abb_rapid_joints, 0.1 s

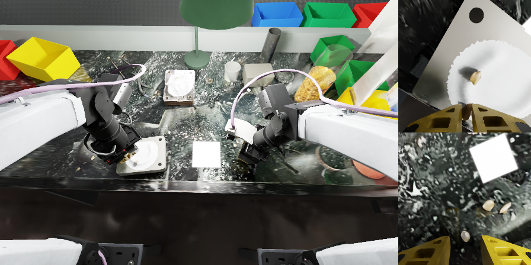R joints 14 96 54 -36 -17 -52, 293 -126 34, 11 33 -94, 93 -37 -2, 25. L joints -10 90 60 -60 0 -53, 254 206 72, -1 0 -100, 68 -73 -1, 7. Camera 56 -1 559, 49 2 -87, 3 -100 -1
T_ROB_R: MoveAbsJ [14.1,95.7,53.7,-36.4,-16.9,-52.2], vmax, fine, tool0;
T_ROB_R: g_MoveTo 24.8;
T_ROB_L: MoveAbsJ [-10.0,89.8,59.6,-60.4,0.2,-52.7], vmax, fine, tool0;
T_ROB_L: g_MoveTo 7.3;

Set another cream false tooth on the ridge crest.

T_ROB_R: MoveAbsJ [14.1,96.6,52.5,-34.4,-16.8,-52.2], vmax, fine, tool0;
T_ROB_R: g_MoveTo 26.2;
T_ROB_L: MoveAbsJ [-10.0,90.2,58.3,-58.7,0.2,-52.6], vmax, fine, tool0;
T_ROB_L: g_MoveTo 1.1;
